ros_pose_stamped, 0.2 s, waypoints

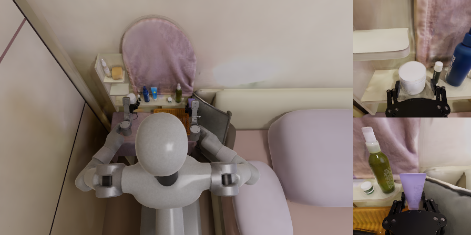R 551 -146 61, 96 2 -26, 2 -100 0, 34. L 601 264 28, 97 1 -26, 2 -100 1, 69. Camera -162 -22 1141, 50 -2 -87, -1 -100 2
right_pose: {position: {x: 0.5505, y: -0.1459, z: 0.0613}, orientation: {x: -0.795, y: -0.008, z: -0.607, w: 0.005}}
right_gripper: {position: 0.0342}
left_pose: {position: {x: 0.6012, y: 0.2641, z: 0.0283}, orientation: {x: -0.793, y: -0.009, z: -0.609, w: 0.002}}
left_gripper: {position: 0.0692}

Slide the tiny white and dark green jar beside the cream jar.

right_pose: {position: {x: 0.5506, y: -0.1459, z: 0.0615}, orientation: {x: -0.795, y: -0.008, z: -0.607, w: 0.005}}
right_gripper: {position: 0.0193}
left_pose: {position: {x: 0.5758, y: 0.2428, z: 0.0272}, orientation: {x: -0.793, y: -0.005, z: -0.609, w: 0.000}}
left_gripper: {position: 0.0706}
